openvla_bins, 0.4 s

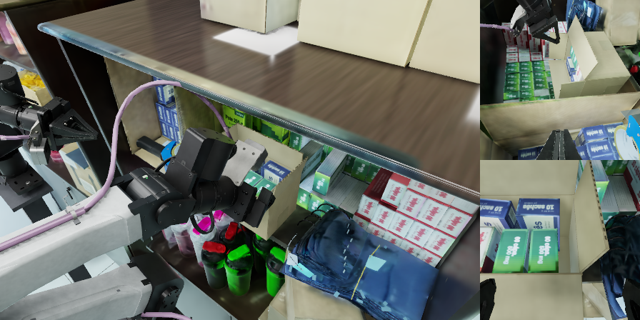R 21 57 599, 55 2 84, 76 42 -50, 89. L -315 -54 654, 96 28 1, -21 72 66, 0. Camera 611, -1 -76 -65

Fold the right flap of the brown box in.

141 120 142 129 128 128 255 128 128 128 128 128 128 1
